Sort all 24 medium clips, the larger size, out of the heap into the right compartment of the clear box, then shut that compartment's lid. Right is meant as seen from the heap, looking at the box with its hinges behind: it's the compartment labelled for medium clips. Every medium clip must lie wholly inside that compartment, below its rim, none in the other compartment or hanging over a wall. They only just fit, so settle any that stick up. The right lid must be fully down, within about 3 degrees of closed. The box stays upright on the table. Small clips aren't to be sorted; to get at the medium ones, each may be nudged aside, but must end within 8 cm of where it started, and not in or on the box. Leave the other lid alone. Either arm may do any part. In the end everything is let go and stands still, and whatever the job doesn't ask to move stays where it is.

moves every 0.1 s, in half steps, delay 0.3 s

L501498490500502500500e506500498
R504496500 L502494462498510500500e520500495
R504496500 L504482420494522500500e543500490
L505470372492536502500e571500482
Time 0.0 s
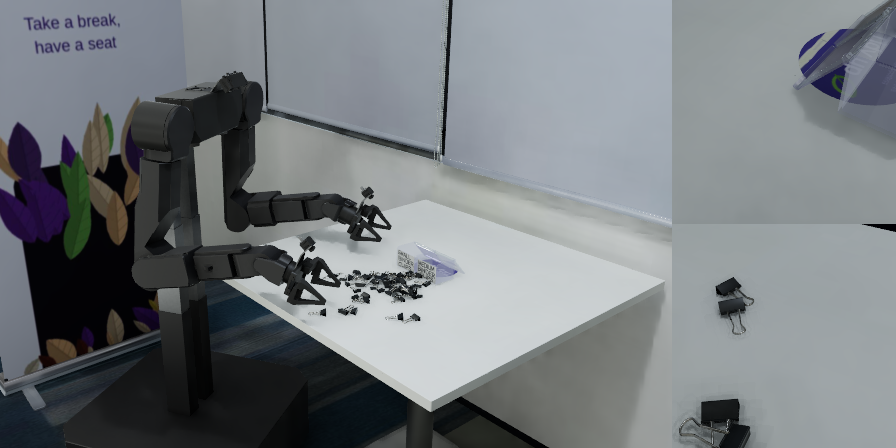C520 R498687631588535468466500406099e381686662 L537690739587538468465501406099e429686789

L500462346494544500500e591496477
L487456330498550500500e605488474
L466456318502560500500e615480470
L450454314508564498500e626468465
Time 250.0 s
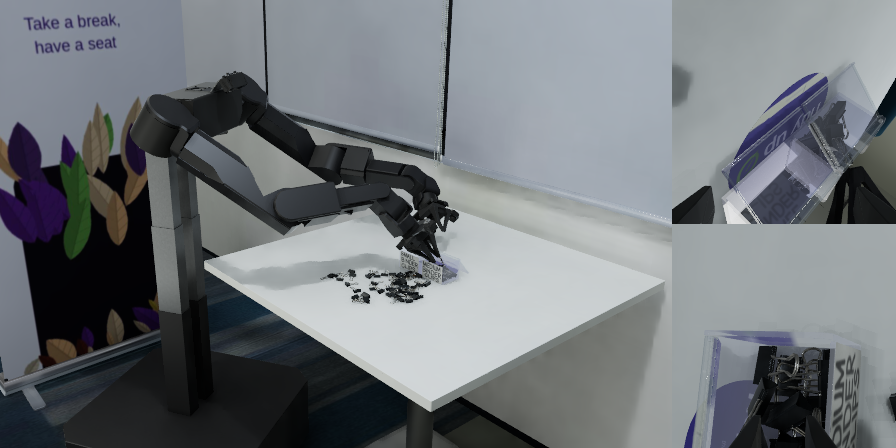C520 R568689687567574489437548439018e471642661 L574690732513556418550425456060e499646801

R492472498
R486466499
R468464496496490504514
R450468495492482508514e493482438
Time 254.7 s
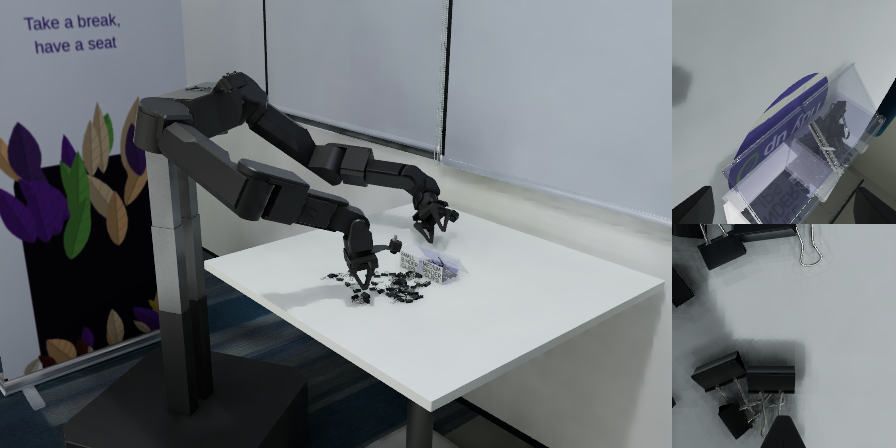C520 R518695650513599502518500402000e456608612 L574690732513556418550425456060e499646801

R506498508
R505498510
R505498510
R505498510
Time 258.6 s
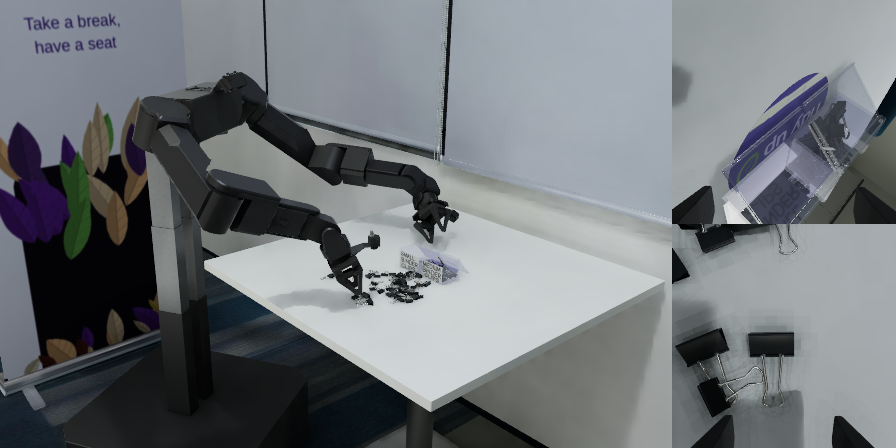C520 R516693647541591509522500402041e442611602 L574690732513556418550425456060e499646801

R510534495
R502528504
R498518504
R500512504
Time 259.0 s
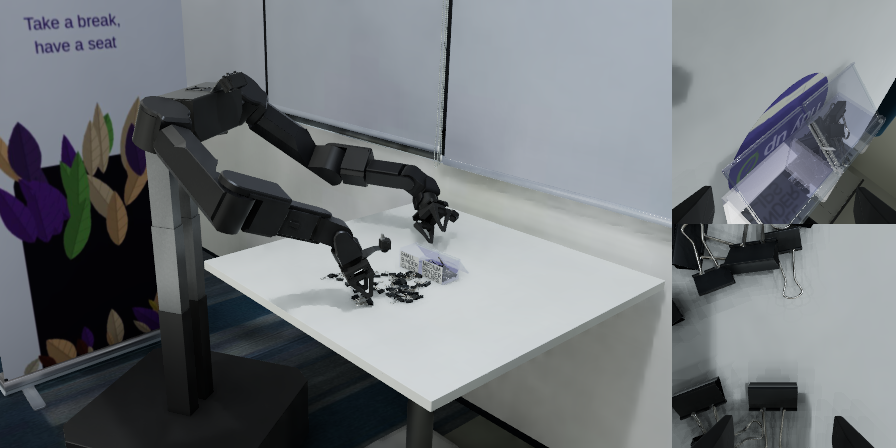C520 R520696648540591509522500402041e447613605 L574690732513556418550425456060e499646801

R498512504
R498512504
R498510506
R498508504
R498506502
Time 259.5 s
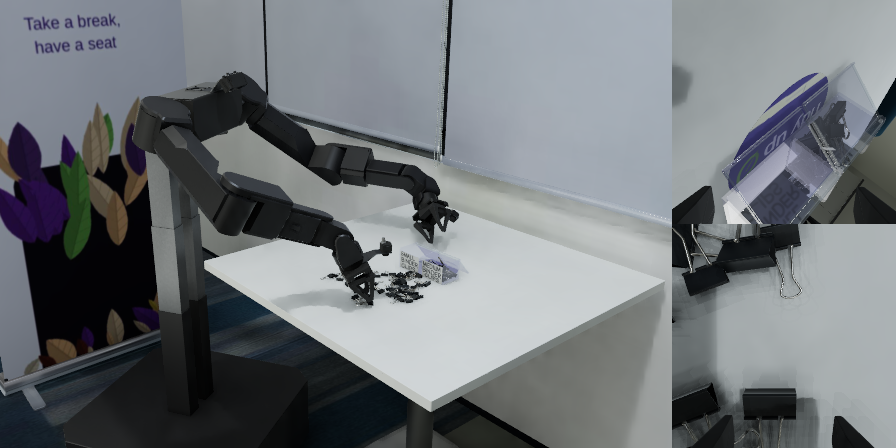C520 R520698648540591509522500402041e447614606 L574690732513556418550425456060e499646801

R502508500
R504512502
R506514502
R506514502
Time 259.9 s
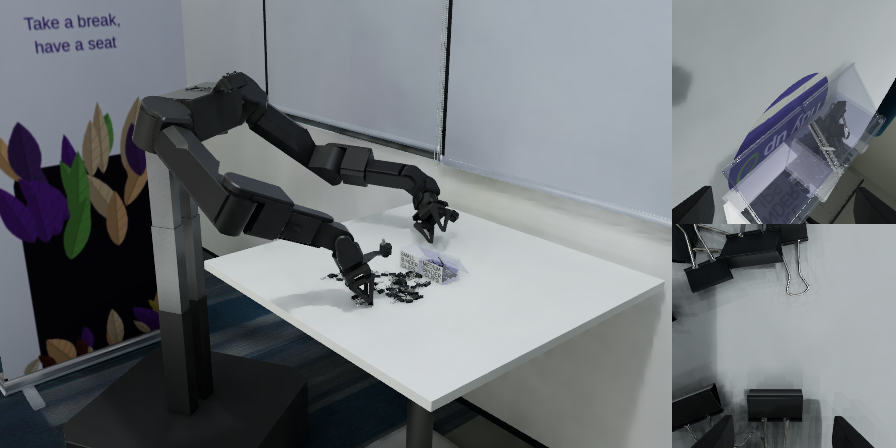C520 R520699648539592509523500403041e448615606 L574690732513556418550425456060e499646801

R506512500
R506510500
R504508500
R504508500
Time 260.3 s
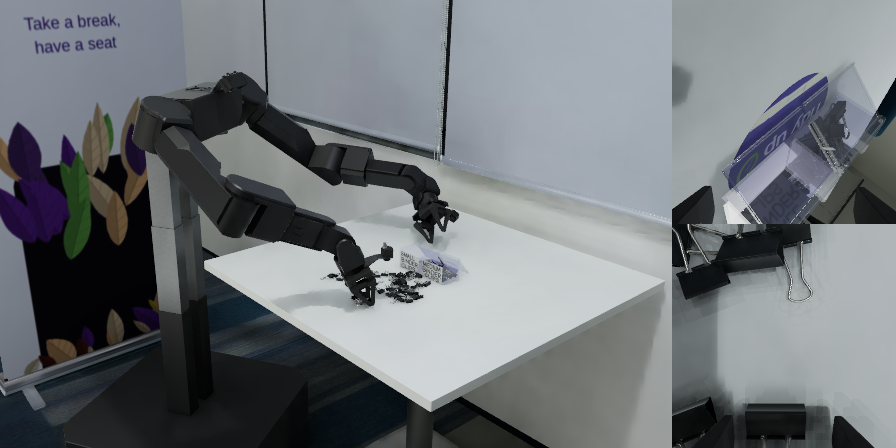C520 R521701649539592509523500403041e449616607 L574690732513556418550425456060e499646801

R502504500
hold
R500504500500500500479
R500504500500500500479
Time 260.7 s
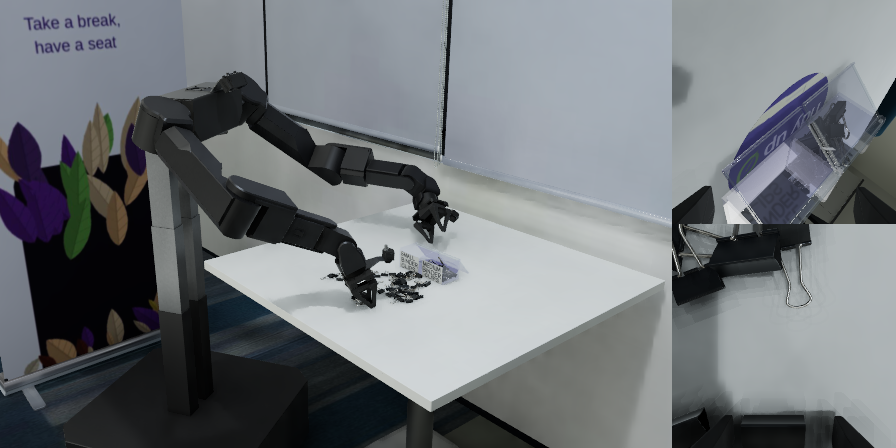C520 R522702649539592509523500403041e450617608 L574690732513556418550425456060e499646801

R500504498500502500489
R500504494
R500504496
R500502496
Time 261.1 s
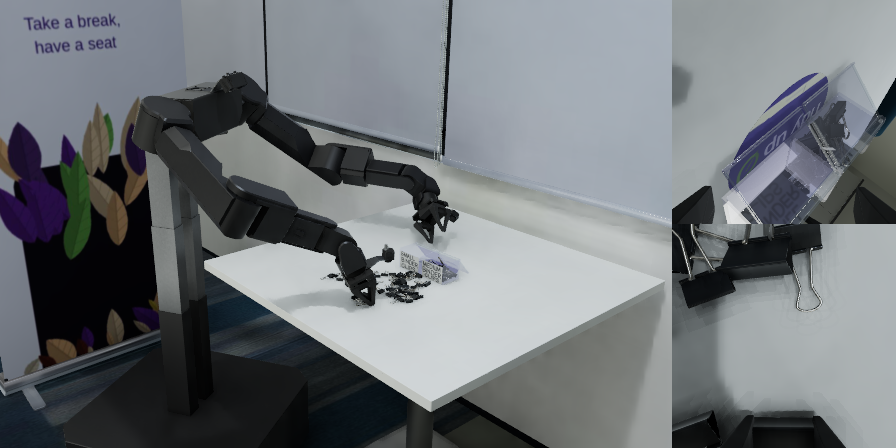C520 R522702650539591510524500403023e450617608 L574690732513556418550425456060e499646801

R498504496500502500507
R500502496
R500502496
R498504496
R494492496
R490482497
R497456510498490496500
R505432518498480492500
R534434532495474486500
R556444541491470480500
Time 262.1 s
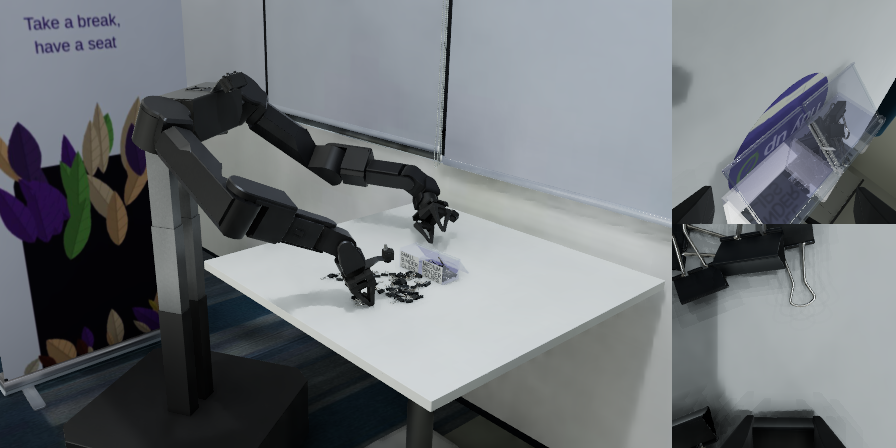C520 R520702650539592508524499403024e450616608 L574690732513556418550425456060e499646801

R540472534493480488500
R540478540495480490500
R550472537491474484500
R547470521491484486500
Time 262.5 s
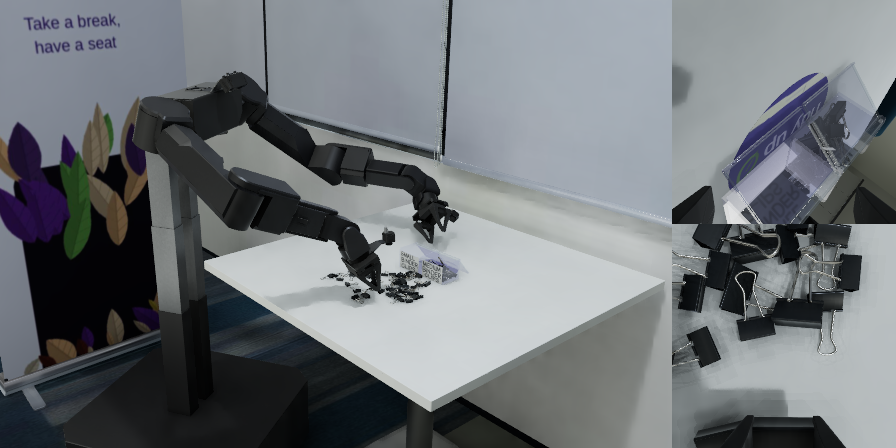C520 R527694657544589512540492409024e453612609 L574690732513556418550425456060e499646801

R548466533493482486500
R552470537489474485500
R543474526491482488500
R548468531491484486500
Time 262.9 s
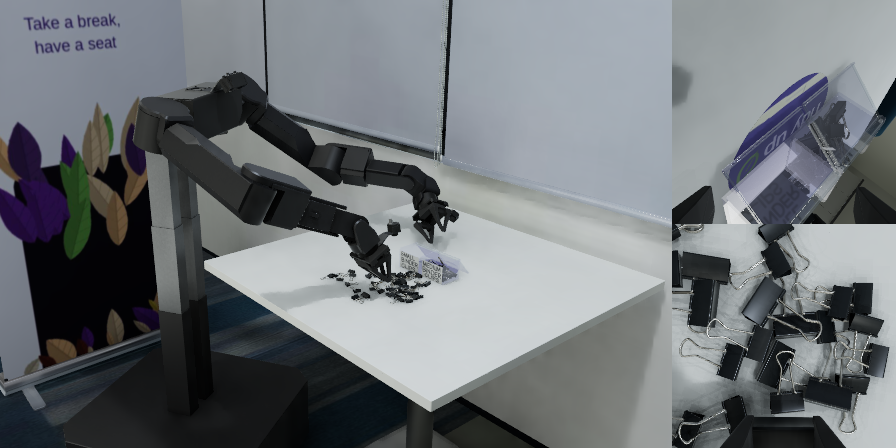C520 R533692663549586514551485415024e458611614 L574690732513556418550425456060e499646801

R552468535489476483500
R543472526491484488500
R546468532491484488500
R552466535487476483500
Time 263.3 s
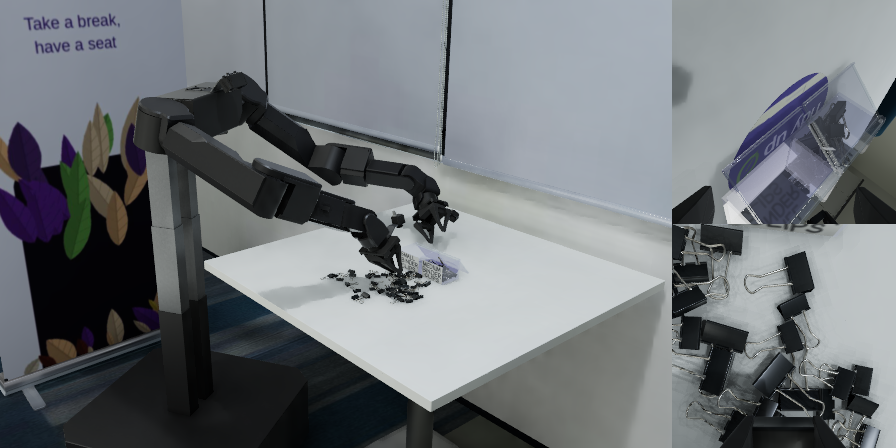C520 R541689669554583517562475425024e463609620 L574690732513556418550425456060e499646801

R545470524489484487500
R542470528491486488500
R541472524491484486500
R541474522489486487500
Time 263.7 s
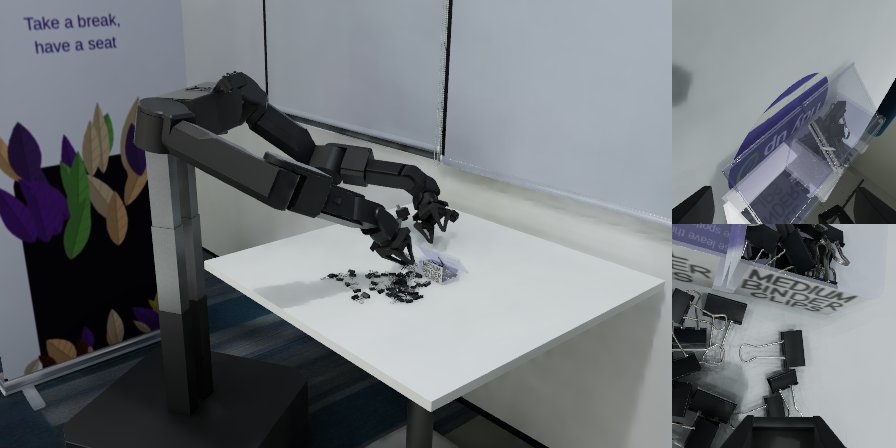C520 R549686677558579520569465437024e469607627 L574690732513556418550425456060e499646801

R531474518491490490500
R525482513496494494500
R524486507496494494500
R524490507496496494500
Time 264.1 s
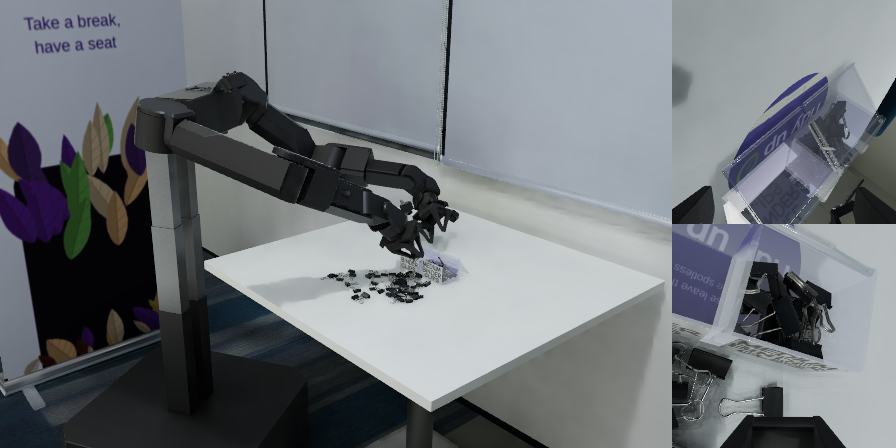C520 R556684683562576521572456447024e473605634 L574690732513556418550425456060e499646801

R521490509496496494500
R517492509498496496500
R514494507498496498500
R516492507498496496500
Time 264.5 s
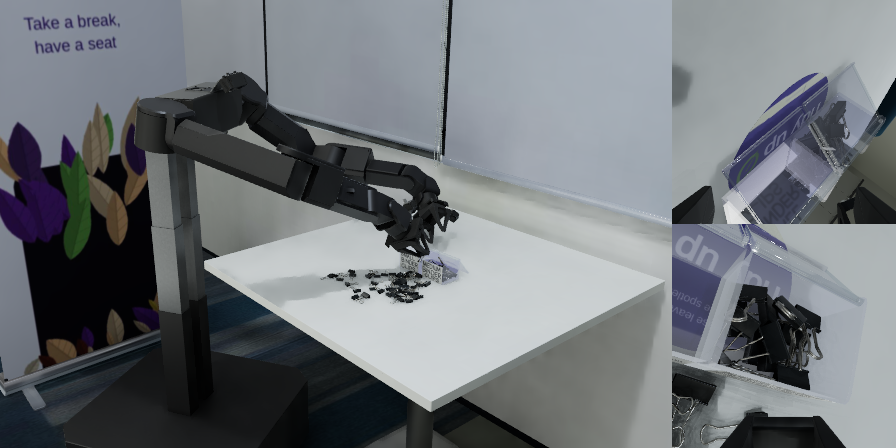C520 R560684684564574522572453449024e475605638 L574690732513556418550425456060e499646801

R516492507496496496500
R510492503
R506490502
R502490500
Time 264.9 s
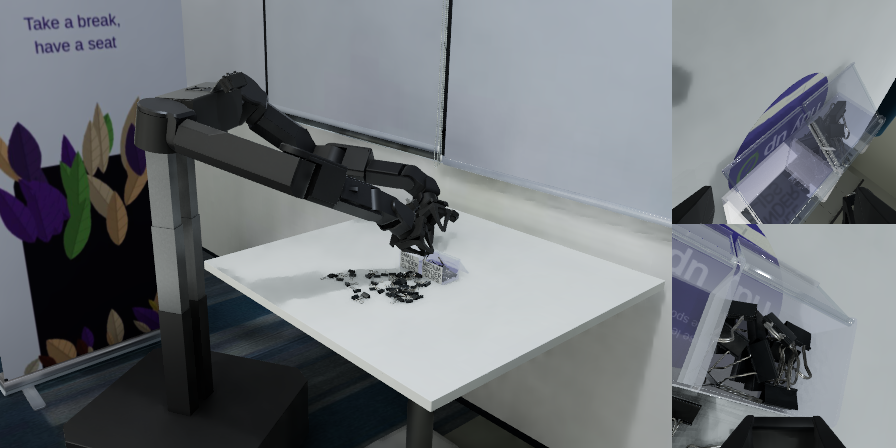C520 R563684685565573522572450452024e476605641 L574690732513556418550425456060e499646801

R502490500
R500494502
R500496502
R500496502
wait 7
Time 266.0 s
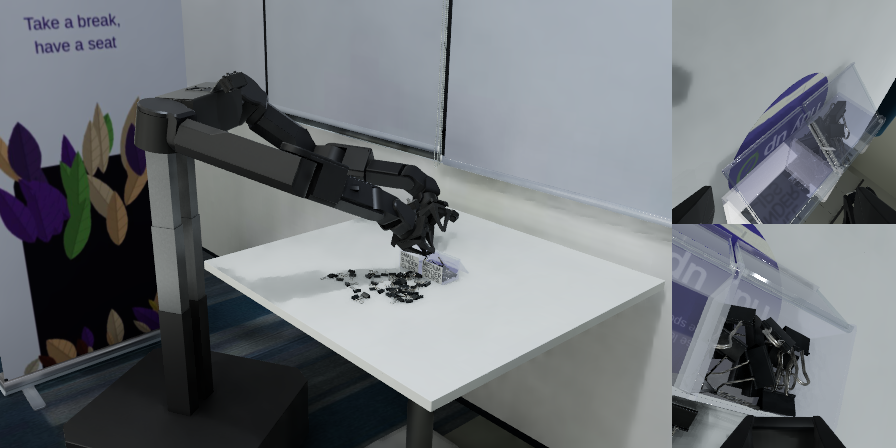C520 R563683686564573522573450453024e477605642 L574690732513556418550425456060e499646801

hold
R508502502510512503500
R518504503520522507500
R533508510526526507500
R537518514525528509500
R537524514525530509500
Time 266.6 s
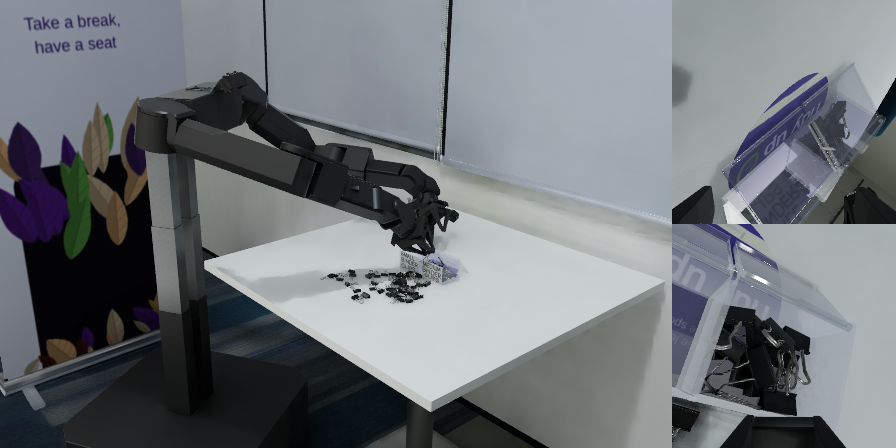C520 R565682686565573522570454446024e477606643 L574690732513556418550425456060e499646801

R539518512527530509500
R534516502525530509500
R528514496525530509500
R514514497516518505500
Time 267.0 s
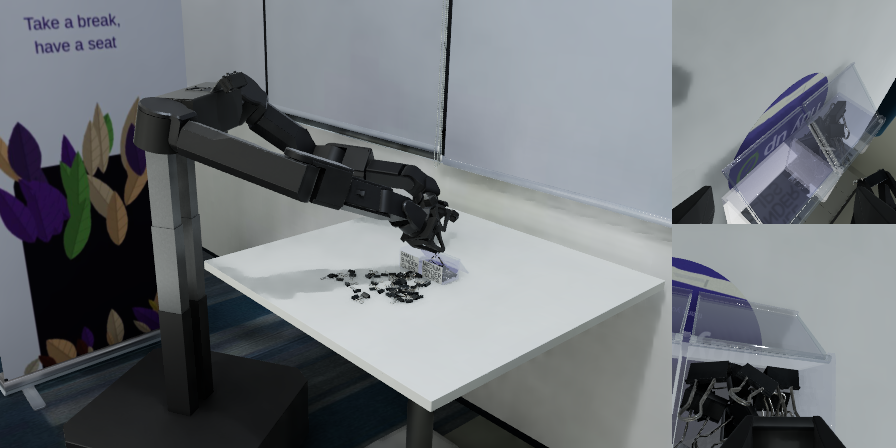C520 R572684690565573523561469427024e479611649 L574690732513556418550425456060e499646801

R504514496506508502500
R498512496
R498512500
R496512500
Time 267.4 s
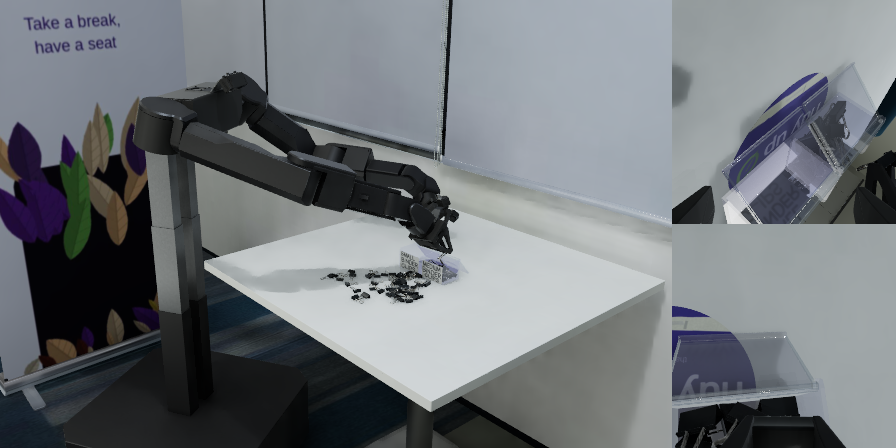C520 R575684690565572523553478418024e480614654 L574690732513556418550425456060e499646801

R496512500
R498516502
R502516502
R506518502
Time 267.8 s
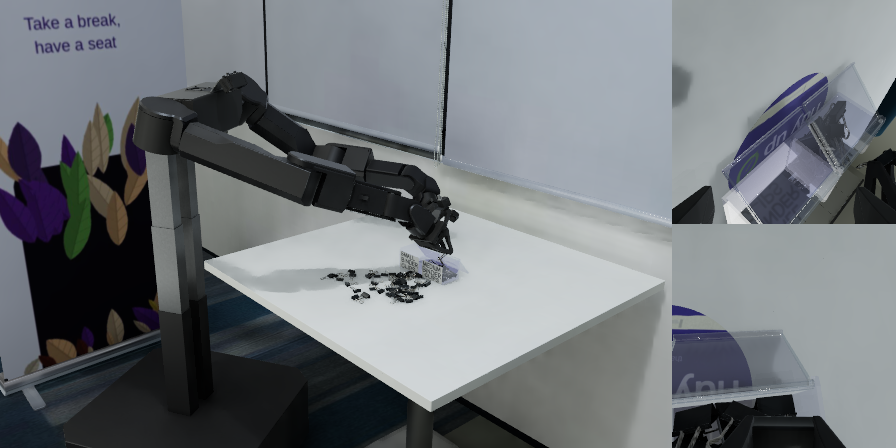C520 R575685689565573522552479417024e480614655 L574690732513556418550425456060e499646801

R506520504
R506520500
R504516496
R502508494498502500514
